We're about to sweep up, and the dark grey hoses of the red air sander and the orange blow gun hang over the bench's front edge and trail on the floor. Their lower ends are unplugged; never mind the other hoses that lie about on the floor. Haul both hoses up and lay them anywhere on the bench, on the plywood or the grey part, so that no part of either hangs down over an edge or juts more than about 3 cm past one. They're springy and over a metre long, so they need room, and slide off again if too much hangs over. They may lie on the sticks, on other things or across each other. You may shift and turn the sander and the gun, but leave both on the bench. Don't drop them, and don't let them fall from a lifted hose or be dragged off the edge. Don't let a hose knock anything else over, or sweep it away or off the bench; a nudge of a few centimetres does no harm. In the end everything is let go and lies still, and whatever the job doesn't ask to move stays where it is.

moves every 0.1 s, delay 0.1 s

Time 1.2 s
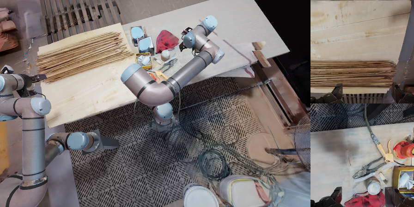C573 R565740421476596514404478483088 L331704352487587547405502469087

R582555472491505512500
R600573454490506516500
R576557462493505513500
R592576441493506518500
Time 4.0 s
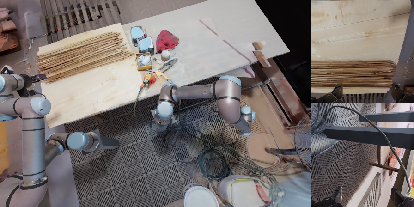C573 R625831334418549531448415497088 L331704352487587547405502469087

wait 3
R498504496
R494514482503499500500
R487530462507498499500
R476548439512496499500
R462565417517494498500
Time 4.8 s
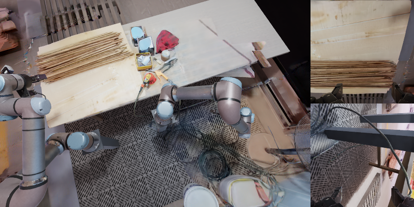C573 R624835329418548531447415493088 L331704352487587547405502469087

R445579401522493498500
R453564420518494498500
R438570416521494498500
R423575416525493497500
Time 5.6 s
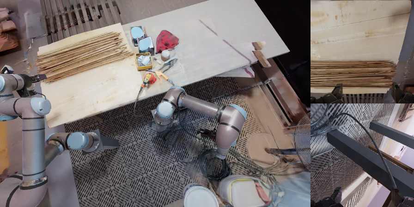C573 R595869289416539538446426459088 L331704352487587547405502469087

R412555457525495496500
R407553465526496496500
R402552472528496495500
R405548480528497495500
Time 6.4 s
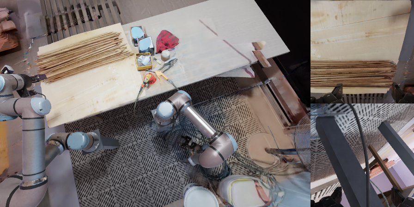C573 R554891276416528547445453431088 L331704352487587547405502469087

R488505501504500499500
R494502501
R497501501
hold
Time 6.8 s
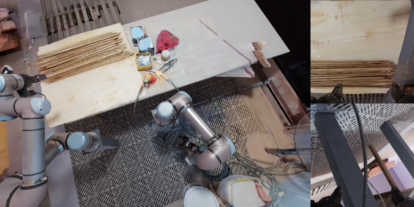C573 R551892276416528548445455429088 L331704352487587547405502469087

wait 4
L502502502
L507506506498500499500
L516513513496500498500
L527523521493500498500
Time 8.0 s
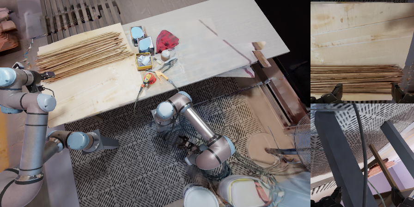C573 R551892276416527548445456429088 L342712360489591540405503469087

L594568534482500502500
L606573528482500505500
L584558518486500505500
L591560510487501508500
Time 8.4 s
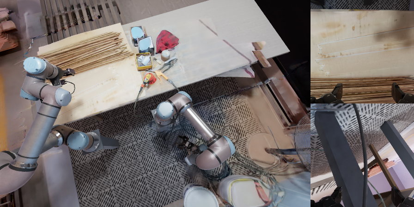C573 R551892276416527548445456429088 L365728368488596526405497469087

L599564501488501511500
L612571492489501515500
L590558490491501513500
L595561480494502516500
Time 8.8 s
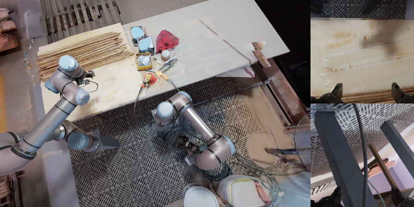C573 R551892276416527548445456429088 L389743368479596517406485470087

L597563470497503519500
L605568457500504523500
L583554463501503519500
L582555453505505520500
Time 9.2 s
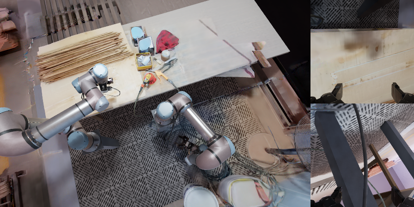C573 R551892276416527548445456429088 L412758361465592515409470473087

L580555444509506521500
L582558433514509522500
L580558424519511522500
L574556418523513520500
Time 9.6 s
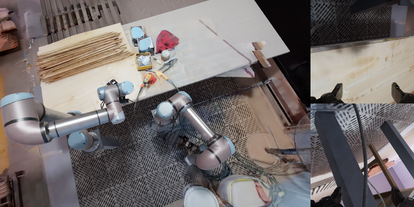C573 R551892276416527548445456429088 L432772347451584524414456475087

L566552416527515517500
L557547417529516514500
L548542419529517511500
L539536424529518508500
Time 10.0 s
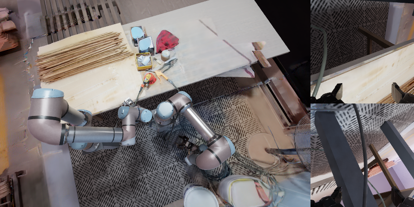C573 R551892276416527548445456429088 L447784327444568547417450475087

L532531429527518505500
L525526436525518502500
L520522444523516500500
L515518453519514499500
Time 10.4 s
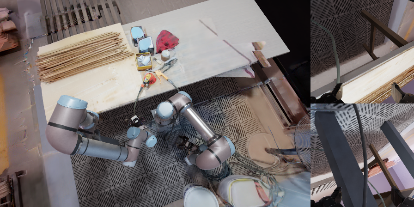C573 R551892276416527548445456429088 L455791310450553569416452476087

L511514463515512498500
L507510474511509499500
L504506484507506499500
L502503491504503500500
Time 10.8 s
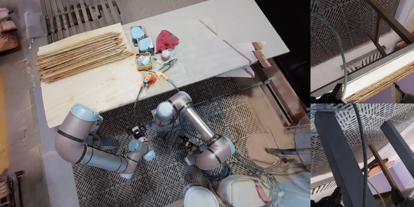C573 R551892276416527548445456429088 L458794302458545579413456479087

L501502496
hold
hold
hold
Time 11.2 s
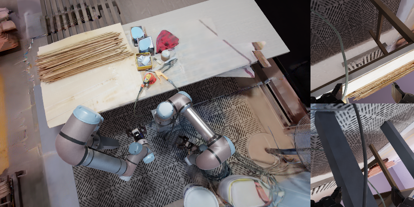C573 R551892276416527548445456429088 L458795301459543580413456479087

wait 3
L501500500501500499500
L504503500503499499500
L509507499507499498500
L515513498511498497500
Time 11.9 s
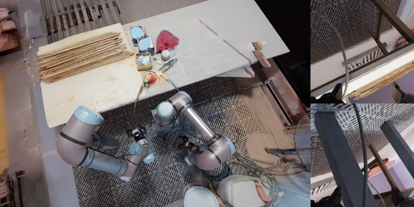C573 R551892276417527548445456429088 L458795301459542581412457478087

L522520498515497496500
L528529497519496495500
L532538497523496494500
L535548498527497493500
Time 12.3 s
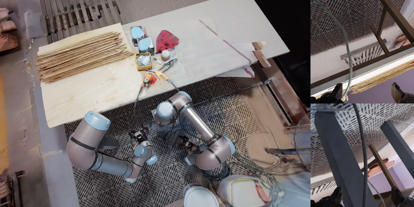C573 R551892276417527548445456429088 L464800300458533585412464470087

L536559500530498491500
L535570502532501490500
L532581504533503489500
L527592508534506488500
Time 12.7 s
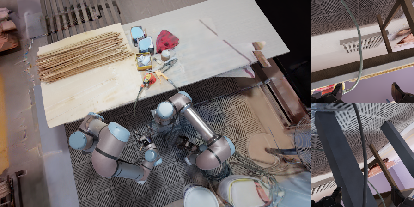C573 R551892276417527548445456429088 L473815300459514590410479462087

L520601511533508488500
L511608516533511488500
L502613520531513488500
L492615525529515488500
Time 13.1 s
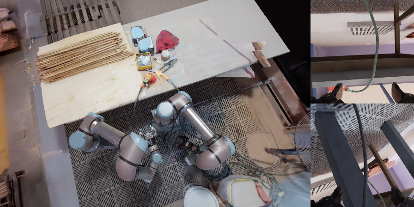C573 R551892276417527548445456429088 L478839302466492594406500465087

L482615529526517488500
L473613532523518489500
L466607534521518490500
L460600536518518491500
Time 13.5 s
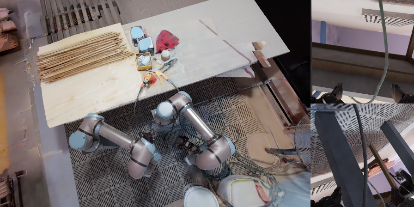C573 R551892276417527548445456429088 L474867309477474594403515481087

L457590536515517492500
L457578534512515493500
L460565531509513494500
L465551525507511496500
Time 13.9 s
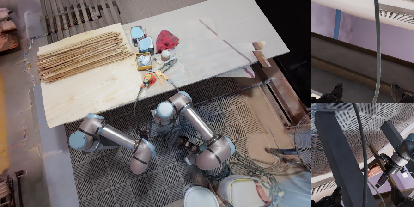C573 R551892276417527548445456429088 L465888317488464592403523497087

L473536519505508497500
L482523512503505498500
L490513507502503499500
L495507504
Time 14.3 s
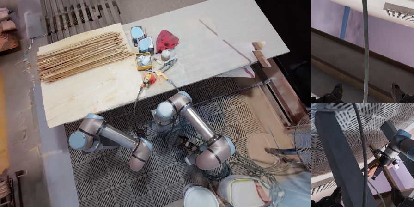C573 R551892276417527548445456429088 L459896321493461592403526504087

L497503502
L498501501
hold
hold
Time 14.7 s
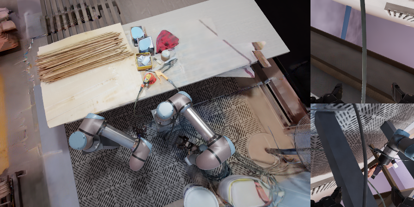C573 R551892276417527548445456429088 L458897322494460591404526505087

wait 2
R495501502500500499465 L500497505500500500465
R490503505500500499465 L500495511500500500465
R485504508501500499465 L500492516500500500465
R482505509 L500491518
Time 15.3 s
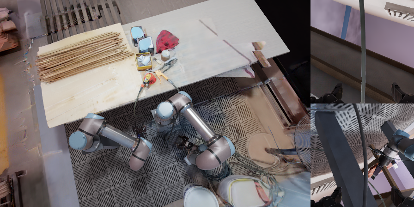C573 R550893277417528548445456429081 L457896324494460591403526505080

R480506510502499499472 L501490519499500500472
R480506511502499499487 L501491518499500500489
R481506510 L501491517
R483505510502500498500 L501492516
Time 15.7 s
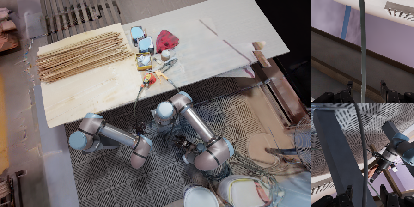C573 R545894279417528548445457429053 L457894328494460592403526504052

R484505509 L501492515
R486504508 L501493513
R487504507 L501493512
R488503507 L501494511
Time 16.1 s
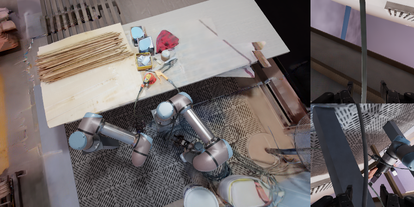C573 R542895281417529548444459428053 L457893332494461592403526504052

R489503506 L501495510
R490503506501499499500 L501495508
R491503505 L502496507
R492502505 L502496507
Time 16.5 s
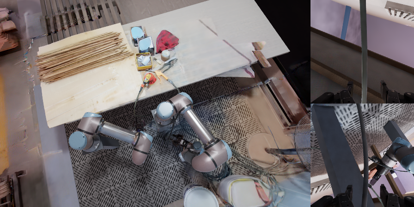C573 R540896282417529548444459428053 L457892334494461592403526504052

R493502505 L502496506
R493502504 L502496506
R494502504 L502497505
R494502504 L502497504
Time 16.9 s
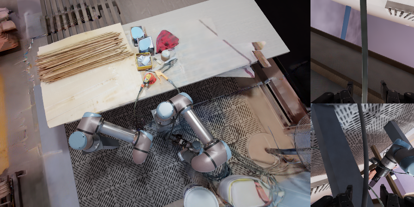C573 R538896283417530548444460428053 L457891336494461592403526504052

R495501504 L502497504
R495501503 L502497503
R495501503501500500500 L502497503
R495501503 L501498503
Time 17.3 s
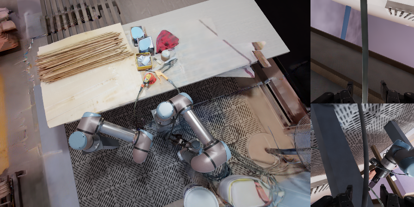C573 R537897283417530548444460428053 L457890337494461592403526504052

R495501503 L501498503
R495501503 L501498504
R495501503 L502498504
R495501503 L502497504
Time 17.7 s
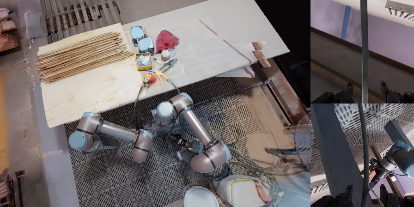C573 R536897284417530548444460428053 L457890338494461592403526504052

R496502503 L502497503
R496501503 L502498503
R497501503 L502498502
R497501502 L502499501
